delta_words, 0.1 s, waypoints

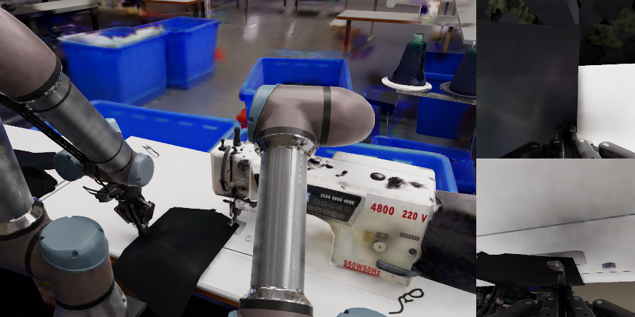R -4 663 944, -57 45 -69, 77 0 -64, 9. L -262 689 881, 26 96 -13, -87 29 40, 9. Camera 713, 0 47 88, 100 0 0

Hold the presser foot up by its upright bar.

R tipaway 0 close 9 L right 4 near 1 tipaway 0 close 9
